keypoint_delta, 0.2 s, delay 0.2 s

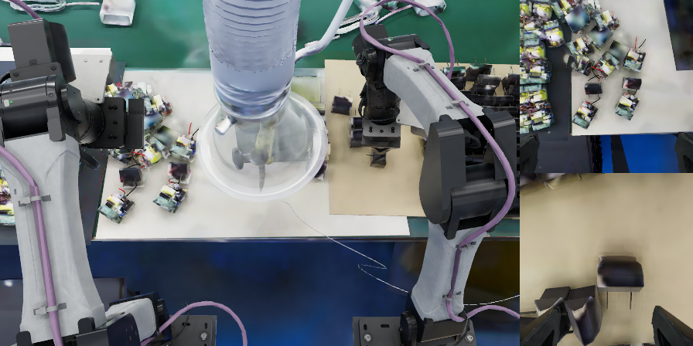R 238 829 459, 19 98 -1, -14 2 -99, 62. L -227 615 356, 0 89 45, 100 0 -1, 90. Camera 909, 0 91 41, 100 0 0

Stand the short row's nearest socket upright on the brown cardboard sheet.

R499505496502503487503496496 L500500500
